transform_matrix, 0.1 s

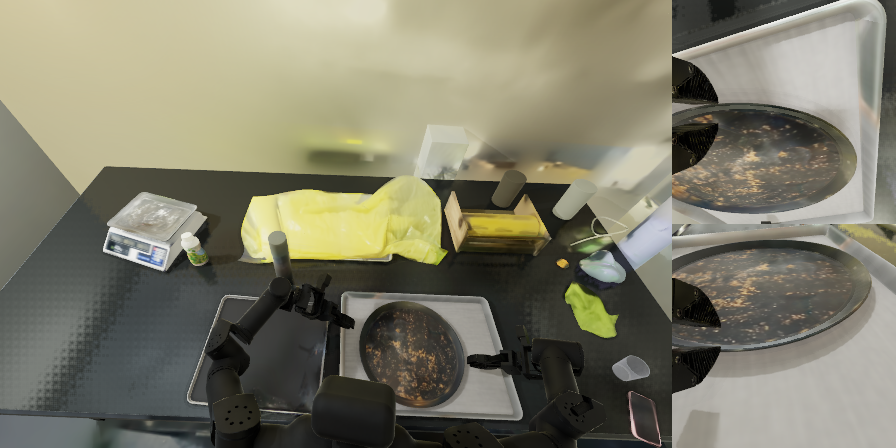R 362 -460 50, 14 74 -66, -12 -65 -75, 17. L 443 3 82, -4 -72 -70, -17 -68 71, 17. Camera -42 39 1235, 65 4 -76, 9 -100 2
right matrix: 0.983 -0.117 0.138 0.362 -0.181 -0.651 0.737 -0.460 0.004 -0.750 -0.662 0.050; gripper: 0.017
left matrix: 0.986 -0.165 -0.036 0.443 -0.140 -0.683 -0.717 0.003 0.094 0.711 -0.696 0.082; gripper: 0.017

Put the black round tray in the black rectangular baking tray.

right matrix: 0.984 -0.119 0.136 0.361 -0.181 -0.655 0.734 -0.461 0.001 -0.746 -0.665 0.047; gripper: 0.016
left matrix: 0.986 -0.165 -0.037 0.444 -0.141 -0.686 -0.714 0.002 0.092 0.709 -0.700 0.079; gripper: 0.016
